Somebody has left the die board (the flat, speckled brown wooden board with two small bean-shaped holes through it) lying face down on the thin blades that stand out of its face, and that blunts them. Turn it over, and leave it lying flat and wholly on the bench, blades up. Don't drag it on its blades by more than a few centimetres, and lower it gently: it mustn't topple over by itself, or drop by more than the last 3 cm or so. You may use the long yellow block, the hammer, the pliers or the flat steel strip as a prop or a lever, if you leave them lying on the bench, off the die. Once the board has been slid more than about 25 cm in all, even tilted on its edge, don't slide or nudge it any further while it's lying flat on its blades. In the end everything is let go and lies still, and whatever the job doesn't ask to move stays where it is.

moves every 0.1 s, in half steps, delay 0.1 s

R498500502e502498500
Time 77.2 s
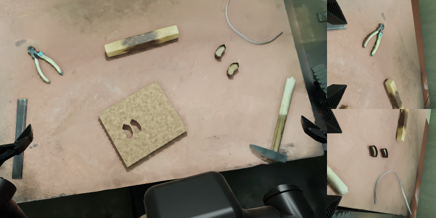C578 R609691294458559569585499552103e613700193 L392692286520558579597499476104e411704189

R492500503498494500500e510494503
R481502506496488500500e521486509
R473504511494482501500e533478512
R464504514492476501500e542468517
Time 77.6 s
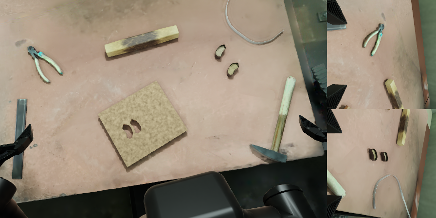C578 R605691296452560564581501559103e617698195 L392692286520558579597499476104e411704189

R458506513490472499500e550460522
R450508510486468500500e553452526
R443510507482466502500e558444535
R439512503480464502500e560436541
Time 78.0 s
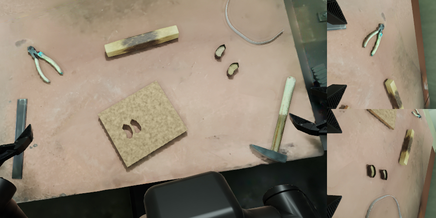C578 R594692298438564546565508576103e627688200 L392692286520558579597499476104e411704189

R434514496478462501500e557428547
R433516490473462503500e554422555
R432518482469462504500e549416562
R434516478467464504500e540410569
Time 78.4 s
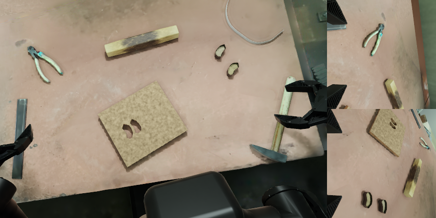C578 R579694295427567514541525588103e638673212 L392692286520558579597499476104e411704189

R435516474463468504500e531406578
R437514472459472503500e520404585
R439512473457476503500e507404591
R440510477457480503500e495406594
